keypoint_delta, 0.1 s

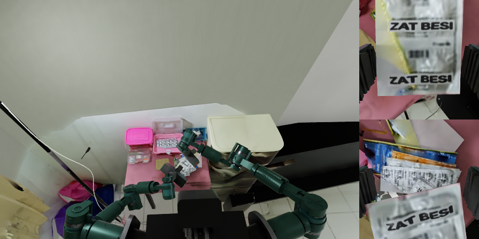R 48 1103 577, 16 95 27, 64 11 -76, 67. L -31 1106 483, 14 86 48, 78 20 -59, 67. Camera 1221, -1 77 63, 100 2 0

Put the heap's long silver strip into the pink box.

R500500501503500496497499502 L500500500495498504505501496
